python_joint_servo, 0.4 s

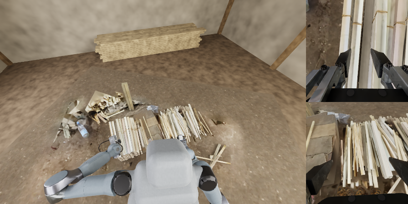R joints -90 66 22 116 22 -27 10, 424 -209 245, 81 12 -57, 14 -99 -1, 101. L joints 138 -2 -68 -126 -111 2 -52, 391 413 326, 55 22 -80, 37 -93 -1, 36. Camera -67 44 1472, 63 -2 -78, -7 -100 -3
right.servo_j([-1.579, 1.157, 0.380, 2.020, 0.383, -0.463, 0.167])
right.gripper.move(0.101)
left.servo_j([2.404, -0.030, -1.193, -2.207, -1.929, 0.029, -0.904])
left.gripper.move(0.036)

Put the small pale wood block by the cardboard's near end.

left.servo_j([2.392, -0.249, -1.263, -2.205, -1.934, 0.184, -0.899])
left.gripper.move(0.038)
